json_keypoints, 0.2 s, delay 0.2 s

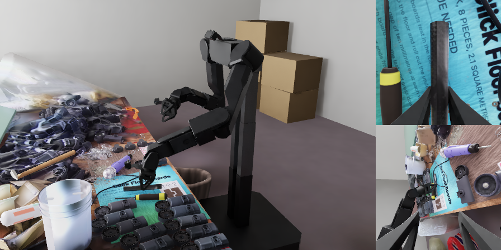R 453 -56 216, 68 60 -43, -19 -42 -89, 55. L 649 305 28, 28 -7 -96, -24 -97 0, 22. Base. Camera 900 1606 796, -31 -89 -34, -94 33 0
{"right": {"points": [372.1, -127.2, 268.0, 460.5, -39.7, 249.7, 446.2, -71.3, 183.3]}, "left": {"points": [615.3, 313.4, 143.2, 644.0, 284.5, 28.4, 654.0, 325.3, 28.3]}, "base": [0.0, 0.0, 0.000]}

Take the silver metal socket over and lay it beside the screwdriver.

{"right": {"points": [372.1, -127.2, 268.0, 460.6, -39.5, 250.2, 446.1, -71.5, 182.7]}, "left": {"points": [615.5, 315.3, 133.6, 647.8, 297.0, 19.0, 652.5, 316.4, 19.0]}}
